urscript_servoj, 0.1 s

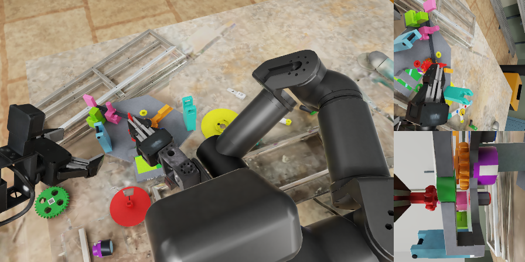R joints -96 -22 130 -122 107 35 81, 447 53 242, 93 36 -8, -36 93 3, 7. L joints 27 90 46 -141 99 45 -2, 376 160 327, 50 -65 -57, -80 -61 -1, 106. Camera 12 44 877, 48 -18 -86, -35 -94 0
servoj([-1.6695, -0.3912, 2.2752, -2.1280, 1.8693, 0.6186, 1.4140]) # right
rq_move(239) # right
servoj([0.4757, 1.5650, 0.8057, -2.4587, 1.7341, 0.7792, -0.0288]) # left
rq_move(1) # left

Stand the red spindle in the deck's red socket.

servoj([-1.6355, -0.3800, 2.2783, -2.0810, 1.9232, 0.6264, 1.4175]) # right
rq_move(255) # right
rq_move(0) # left
